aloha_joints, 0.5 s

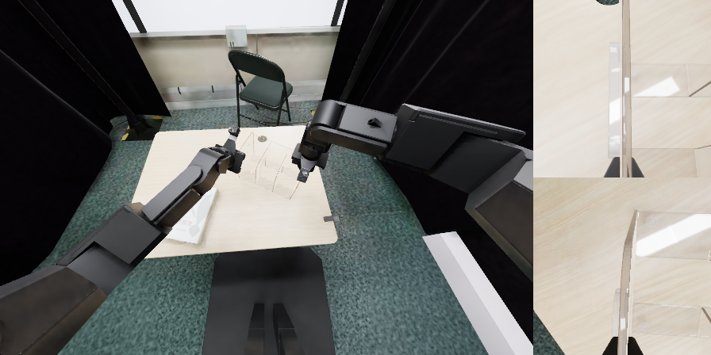R joints -60 24 80 -93 44 88 -22, 499 -109 147, -10 4 -99, 39 92 0, 4. L joints 17 -26 -39 99 29 14 -53, 564 121 141, 62 -28 -73, -42 -91 -1, 3. Torso joints 80. Base. Camera 216 25 621, 48 -1 -88, 0 -100 1
[0.295, -0.453, -0.688, 1.732, 0.502, 0.252, -0.921, 0.03, -1.042, 0.423, 1.395, -1.625, 0.763, 1.543, -0.387, 0.04, 0.080, 0.000, 0.000, 0.000]

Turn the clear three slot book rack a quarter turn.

[0.482, -0.537, -0.737, 1.504, 0.676, -0.187, -0.798, 0.00, -1.050, 0.421, 1.478, -1.507, -0.644, 1.240, 0.955, 0.00, 0.080, 0.000, 0.000, 0.000]
